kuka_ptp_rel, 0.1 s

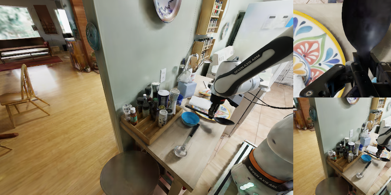R joints -12 -17 -19 -168 -12 148 -28, 275 -154 73, -8 0 -100, -13 99 1, 21. Camera 108 482 568, 66 -49 -57, -59 -81 0

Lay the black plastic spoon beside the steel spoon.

PTP_REL {A1 -0.67, A2 -1.89, A3 4.18, A4 -1.08, A5 0.87, A6 -1.17, A7 10.31}
GRIP(0.0)
